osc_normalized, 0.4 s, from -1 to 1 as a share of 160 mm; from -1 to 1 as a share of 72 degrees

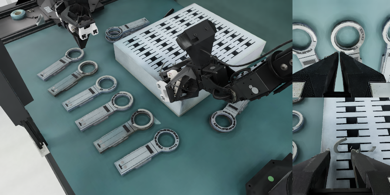R 6 -72 79, -1 88 -47, 100 0 -1, 24. L -106 157 81, 0 -7 -100, -2 -100 7, 0. Camera -301 -386 510, 39 51 -77, 79 -62 -1

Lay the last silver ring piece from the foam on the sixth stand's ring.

[0.004, 0.033, -0.026, 0.000, 0.000, 0.000, 0.27, 0.000, 0.000, 0.000, 0.000, 0.000, 0.000, 1.00]
